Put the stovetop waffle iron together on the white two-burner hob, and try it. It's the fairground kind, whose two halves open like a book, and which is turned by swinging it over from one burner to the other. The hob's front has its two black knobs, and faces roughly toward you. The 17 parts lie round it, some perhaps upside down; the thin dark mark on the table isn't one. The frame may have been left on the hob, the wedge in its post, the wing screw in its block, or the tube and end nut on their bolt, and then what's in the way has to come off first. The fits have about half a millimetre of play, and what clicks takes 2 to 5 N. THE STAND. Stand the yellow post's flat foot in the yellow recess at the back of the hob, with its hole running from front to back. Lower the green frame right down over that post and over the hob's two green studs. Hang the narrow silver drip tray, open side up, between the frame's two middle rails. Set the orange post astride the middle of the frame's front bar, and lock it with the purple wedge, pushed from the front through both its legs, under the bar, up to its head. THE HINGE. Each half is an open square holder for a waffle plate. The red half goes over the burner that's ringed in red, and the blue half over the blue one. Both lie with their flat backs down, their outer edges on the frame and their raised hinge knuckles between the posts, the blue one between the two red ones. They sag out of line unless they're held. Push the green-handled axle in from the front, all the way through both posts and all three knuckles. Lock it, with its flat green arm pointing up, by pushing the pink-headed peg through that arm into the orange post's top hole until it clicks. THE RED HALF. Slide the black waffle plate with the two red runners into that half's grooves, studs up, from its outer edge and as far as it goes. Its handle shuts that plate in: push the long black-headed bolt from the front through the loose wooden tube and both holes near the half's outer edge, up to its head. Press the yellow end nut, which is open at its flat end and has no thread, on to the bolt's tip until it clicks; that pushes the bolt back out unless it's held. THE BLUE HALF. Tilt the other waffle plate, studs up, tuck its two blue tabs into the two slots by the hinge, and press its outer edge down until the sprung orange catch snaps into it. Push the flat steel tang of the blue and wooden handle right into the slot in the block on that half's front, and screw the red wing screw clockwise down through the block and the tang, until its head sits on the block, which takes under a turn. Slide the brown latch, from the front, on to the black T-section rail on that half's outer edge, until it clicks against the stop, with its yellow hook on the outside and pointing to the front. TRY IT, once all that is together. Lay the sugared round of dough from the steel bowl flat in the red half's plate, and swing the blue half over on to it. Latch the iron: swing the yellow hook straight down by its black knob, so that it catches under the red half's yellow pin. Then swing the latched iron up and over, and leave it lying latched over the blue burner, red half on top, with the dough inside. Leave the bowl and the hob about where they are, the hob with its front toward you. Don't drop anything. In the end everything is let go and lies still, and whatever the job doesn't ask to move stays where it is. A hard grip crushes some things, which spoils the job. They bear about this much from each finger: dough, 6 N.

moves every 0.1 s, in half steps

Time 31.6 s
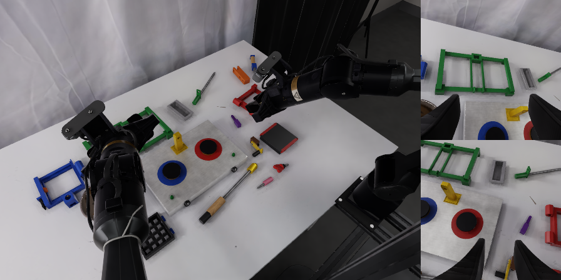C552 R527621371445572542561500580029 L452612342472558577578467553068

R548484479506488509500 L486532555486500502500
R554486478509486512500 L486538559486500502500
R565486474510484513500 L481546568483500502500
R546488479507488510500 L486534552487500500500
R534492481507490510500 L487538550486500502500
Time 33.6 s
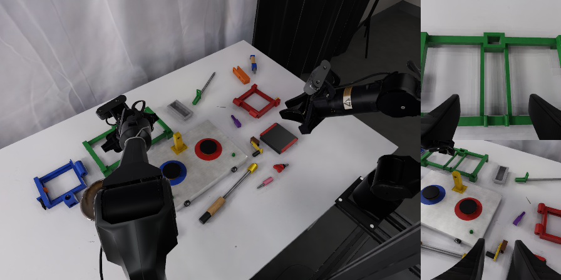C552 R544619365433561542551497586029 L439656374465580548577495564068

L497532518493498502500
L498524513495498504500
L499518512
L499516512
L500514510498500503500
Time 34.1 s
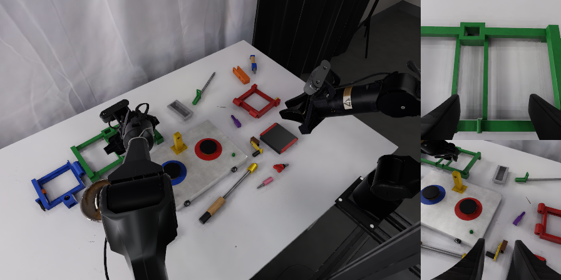C552 R544619365433561542551497586029 L438662376463581545576499565068

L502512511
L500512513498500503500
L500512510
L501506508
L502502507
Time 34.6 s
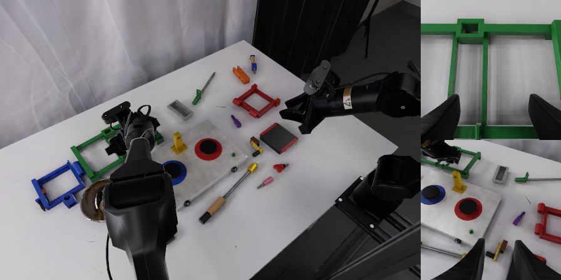C552 R544619365433561542551497586029 L438665377462582544576500565068

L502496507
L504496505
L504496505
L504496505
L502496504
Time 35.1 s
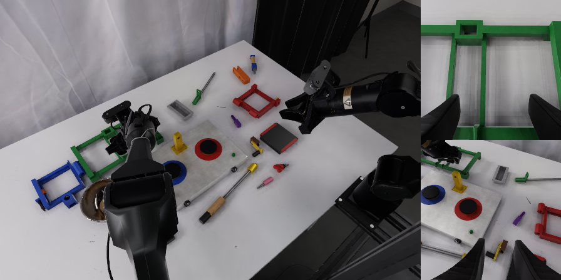C552 R544619365433561542551497586029 L438665377462581544576500565068

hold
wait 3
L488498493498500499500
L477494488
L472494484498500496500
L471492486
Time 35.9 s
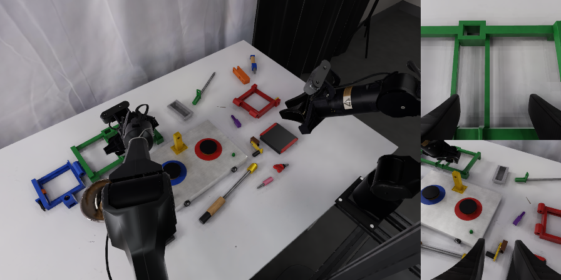C552 R544619365433561542551497586029 L436665376463582543577501564068

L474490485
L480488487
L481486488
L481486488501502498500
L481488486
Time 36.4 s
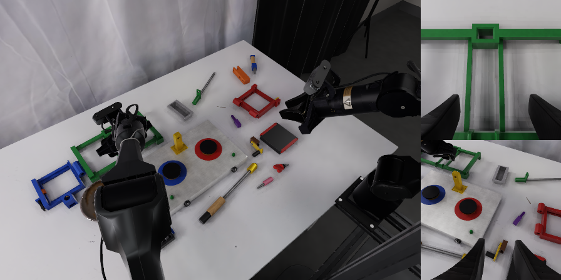C552 R544619365433561542551497586029 L433664374463583542577501564068

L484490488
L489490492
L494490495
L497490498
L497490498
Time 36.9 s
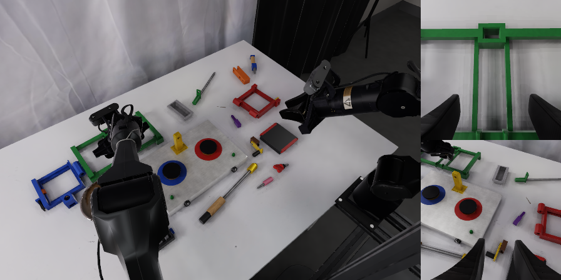C552 R544619365433561542551497586029 L431664373464583542577501564068

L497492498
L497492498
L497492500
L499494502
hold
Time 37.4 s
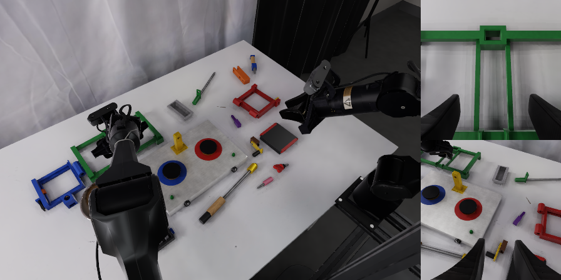C552 R544619365433561542551497586029 L431663373464583543577500564068

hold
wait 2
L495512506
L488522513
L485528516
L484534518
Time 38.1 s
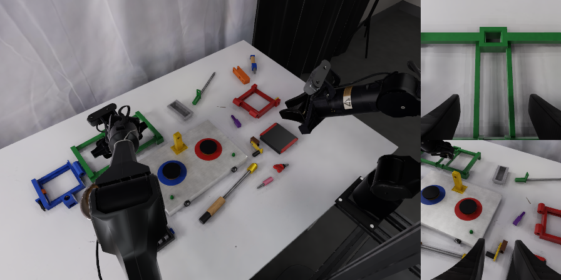C552 R544619365433561542551497586029 L430665374464583543577500564068

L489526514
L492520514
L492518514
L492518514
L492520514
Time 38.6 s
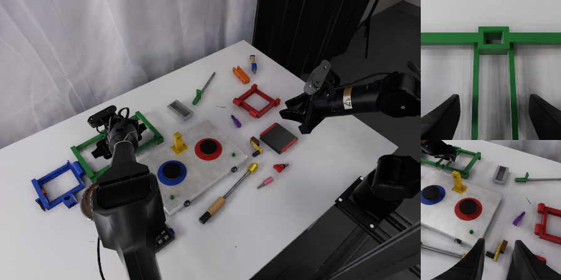C552 R544619365433561542551497586029 L428669376464583543577500564068

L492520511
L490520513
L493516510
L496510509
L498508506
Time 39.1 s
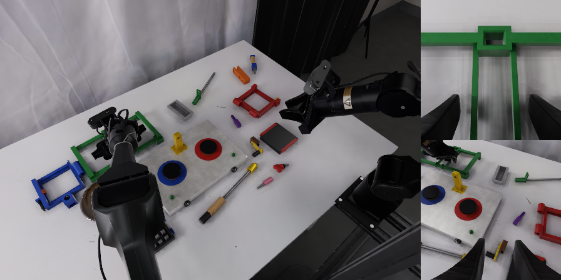C552 R544619365433561542551497586029 L427671377464583543577500564068

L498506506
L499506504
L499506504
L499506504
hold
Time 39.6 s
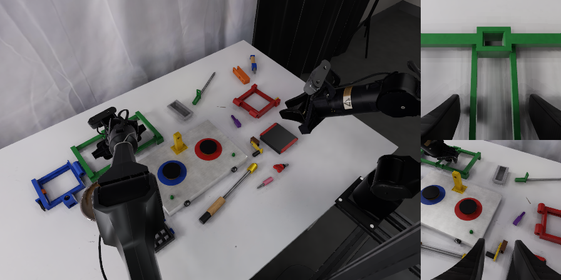C552 R544619365433561542551497586029 L427672378464583543577500564068

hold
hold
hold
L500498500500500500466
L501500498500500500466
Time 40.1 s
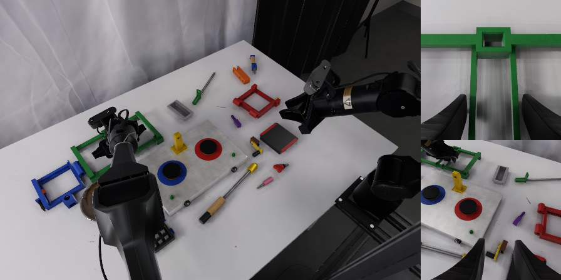C552 R544619365433561542551497586029 L427672378464583543577500564050

L501484498500500500480
L501466498500500500489
L500452497500500500489
L500440497500500500489
L497444500
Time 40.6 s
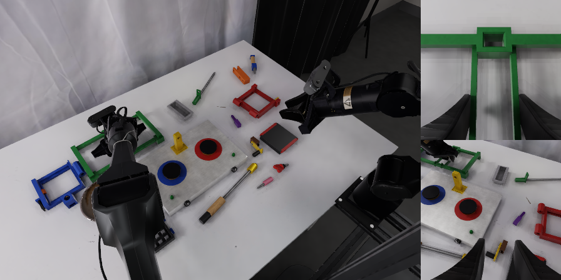C552 R544619365433561542551497586029 L428670377466584542577500564046

L496454505
L495466504
L496472502
L497474500
L496474502
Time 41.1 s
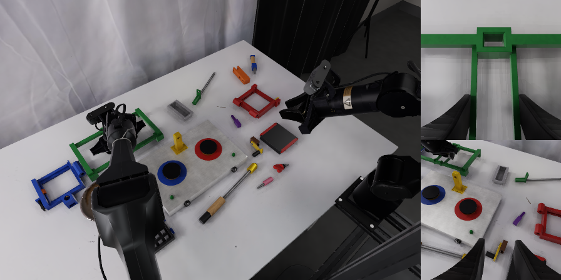C552 R544619365433561542551497586029 L427667377465584542577500564046

L496476502
L496482502
L497490500
hold
hold
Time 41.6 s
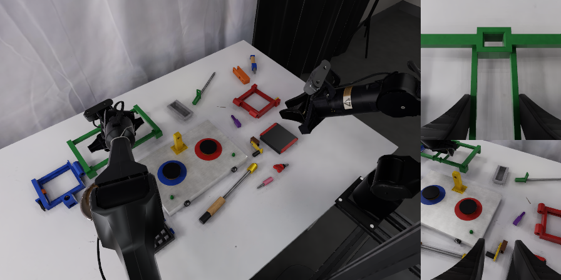C552 R544619365433561542551497586029 L427664378465583543577499564046

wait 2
L519478502
L536454505
L566426502498502499490
L592408504
L601418498
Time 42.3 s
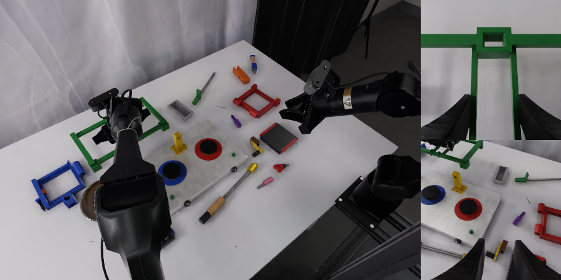C552 R544619365433561542551497586029 L433655377465584542577500564046

L598440493498500499490
L588458486
L559484482494500498490
L558496476493500500490
L569500474
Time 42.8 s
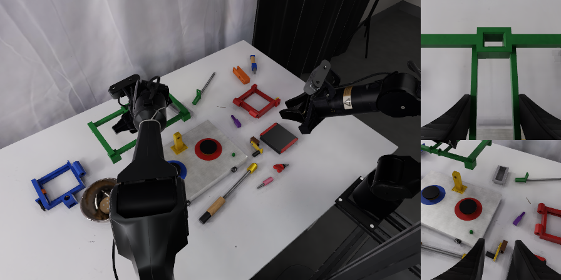C552 R544619365433561542551497586029 L451643376467584543578499563046

L578500469
L564500478
L565504476
L568508469
L576510462
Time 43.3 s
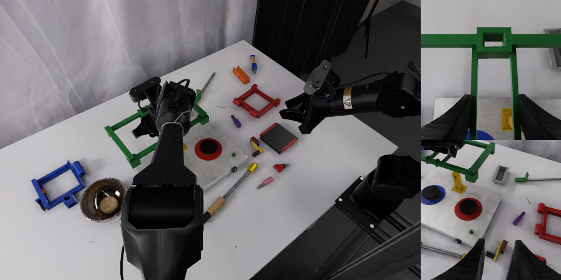C552 R544619365433561542551497586029 L463641372466584542577499563046

L559510472
L561510468500500503490
L560510463
L560510460500500503490
L550508473
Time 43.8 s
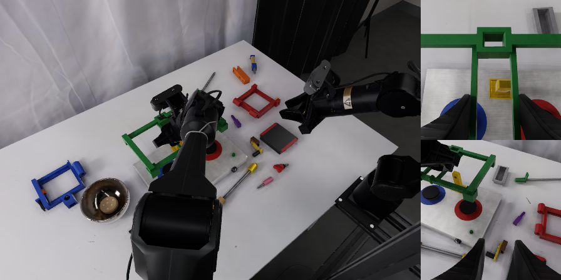C552 R544619365433561542551497586029 L477641365466584542577499564046

L542510477
L534512478500504503490
L531514478
L529512482
L523510490
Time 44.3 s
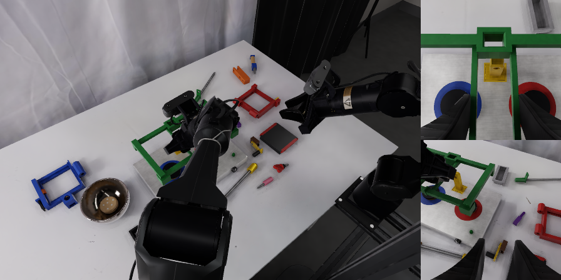C552 R544619365433561542551497586029 L483642361466584543577500563046

L514514495
L508520496
L507526498
L507528498
L507528498
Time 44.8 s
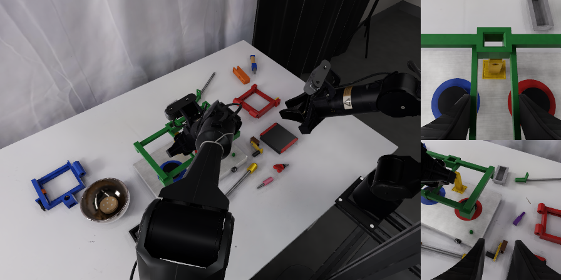C552 R544619365433561542551497586029 L484643360465583543577499564046

L507524498
L507522498
L506518499
L506518499
L506518499
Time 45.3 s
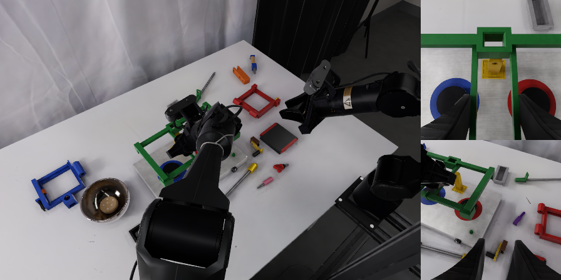C552 R544619365433561542551497586029 L484644360465583544577499563046

L506518499
L504518498
L502516497
L501510498
hold
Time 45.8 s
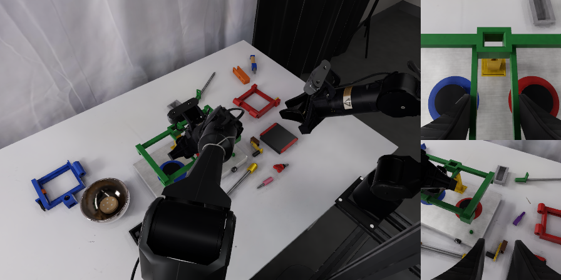C552 R544619365433561542551497586029 L485646360465583543578500562046

hold
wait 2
L502502501502500501490
L502506501500500503490
L503512500
L503516500
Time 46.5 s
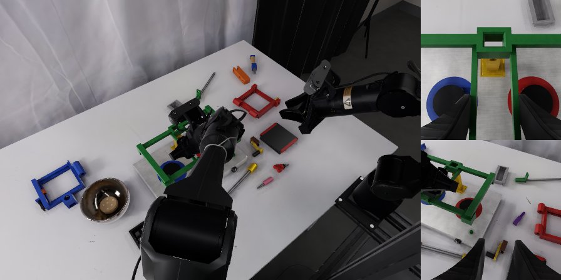C552 R544619365433561542551497586029 L485647360464582544578501562046

L501518498
L500518500
L498516499
L498516499
L498510499
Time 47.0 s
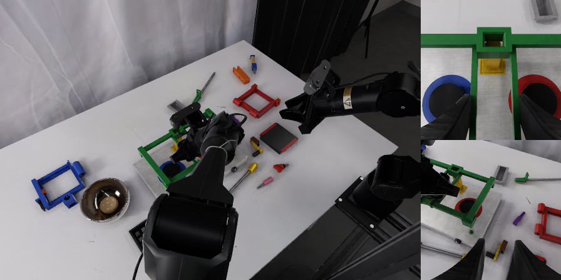C552 R544619365433561542551497586029 L485650360464582544578501562046

L498506499
hold
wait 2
L497516500
L496530499
L496540499
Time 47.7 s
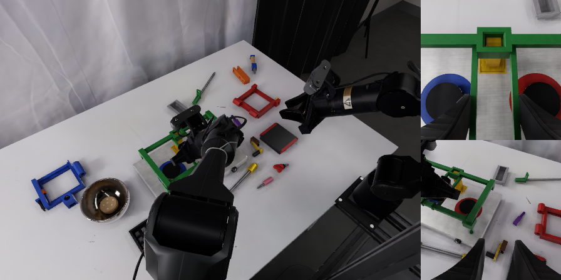C552 R544619365433561542551497586029 L485653360464582544578501562046

L496542499500498497490
L496540502
L496536502
L497528500
L497522500
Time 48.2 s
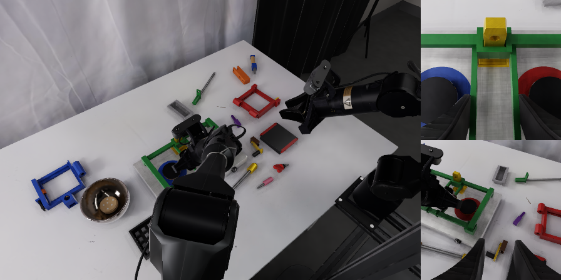C552 R544619365433561542551497586029 L486661360465583543578501562046

L496518502
L497512500
L499512502
L499514502
L497516500
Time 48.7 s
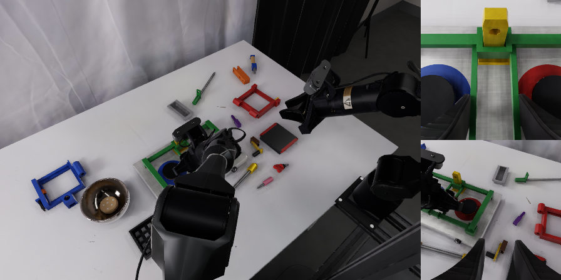C552 R544619365433561542551497586029 L486664360465583544578500563046

L497518500
L496512502
L499510502
L499506502
hold
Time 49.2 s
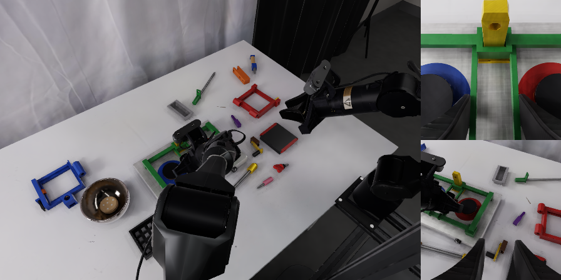C552 R544619365433561542551497586029 L485665360465583544578501562046

L497504500
L497502500
hold
L499502502501500498514
L499502502501500498509
L507486490500500500505
L512470477
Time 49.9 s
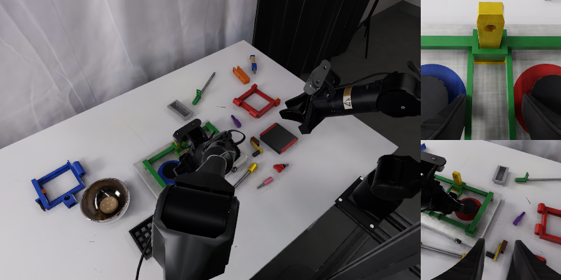C552 R544619365433561542551497586029 L486665361466582545578498562055

R479494514498502499537 L506454465496500502500
R460488530497506498537 L501440458
R441486546495508496522 L480438453496504499500
R432490551495510496500 L461440448494504501500
R430494553495508496500 L452444447493506500500
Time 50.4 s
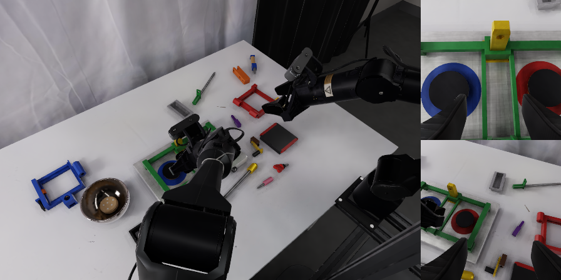C552 R534616372435563543554499584065 L485653355468583547580497560055

R430502553495508496500 L446444445496506499500
R429508552498508496500 L447444440496508499500
R429510554498510496500 L451444438498508499500
R429516552498508496500 L456446439500510500500
R428522549498508496500 L460446437503512500500
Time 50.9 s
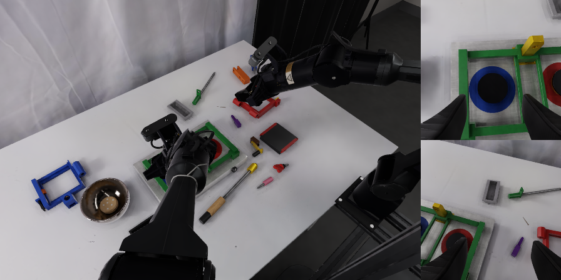C552 R520618383440566545560500580065 L474642344471583548583497556055

R430526547498506496500 L461448436503512500500
R431532546498506496500 L463448432504512501500
R430536543500506497500 L467450430506514502500
R432538541498506499500 L470452430508514503500
R433542540498506499500 L472454427511514506500
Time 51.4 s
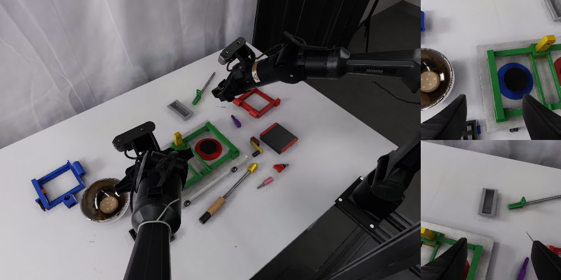C552 R506625393444569547564500577065 L466631330474580554587495550055

R434546538498504499500 L476456425512514507500
R435548536500504497500 L479458424513514510500
R438554533498504496500 L484462425513514512500
R439558532 L488466426515514514500
R440558530498504499500 L490468427516514515500
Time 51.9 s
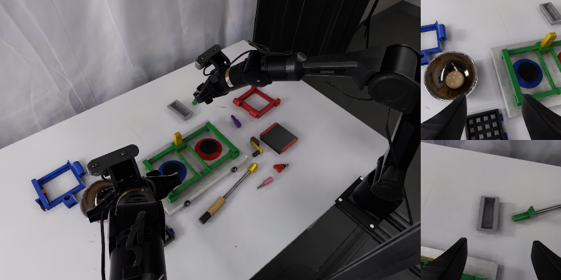C552 R493636401447570547567500574065 L461623315473572563591498542055

R444562528498504499500 L493474440514512515500
R445564526 L498480449512510514500
R448566523500502497500 L500484457512508514500
R453564520500502497500 L502490471508506509500
R461558516 L504494485505504504500
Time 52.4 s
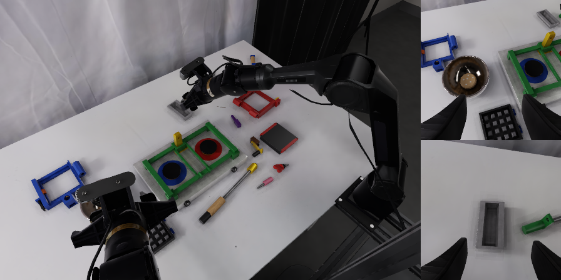C552 R483650407450572548569500572065 L460619306470565570593503537055

R469548512498502499500 L504496495
R474538508 L504498498
R479526504 L504500498
R483522502 L504500498
R486520502
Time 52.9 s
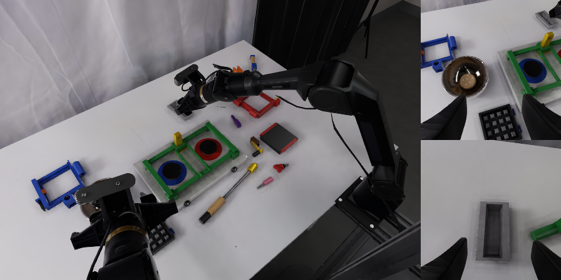C552 R479658410451573548570501571065 L460619305471564571593503537055

R487518500
R488518499
R488516499501500498500
R488516499
R491514498
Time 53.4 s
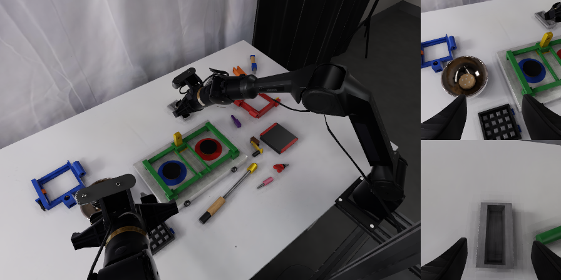C552 R478661411451573548570501571065 L460619305471564571593502536055

R494508498
R497504498
R496502495
R498502496
R498502496
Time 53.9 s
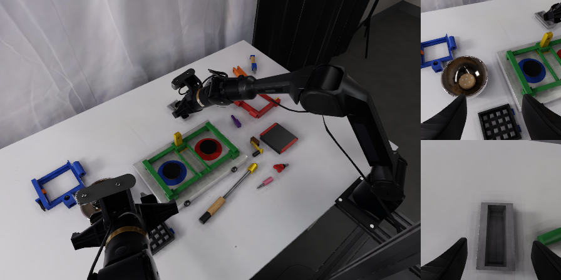C552 R477662411451573548570501571065 L460619305471564571593502536055

R498502496
hold
hold
hold
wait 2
R496512509
